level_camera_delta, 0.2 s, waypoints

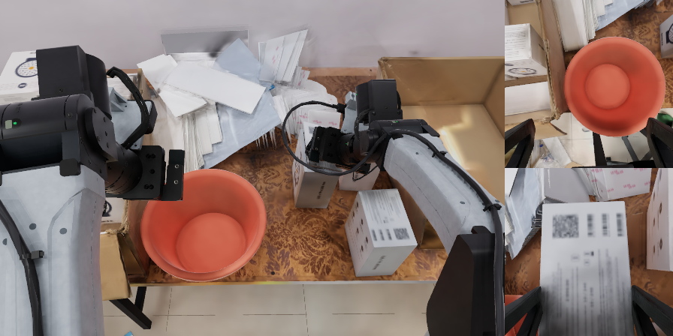R 156 547 450, -28 79 55, 94 34 -2, 79. L -161 406 282, 1 89 46, 100 -1 -2, 98. Camera 720, 0 80 60, 100 0 0

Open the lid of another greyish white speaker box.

R498497501501500508519 L500500500
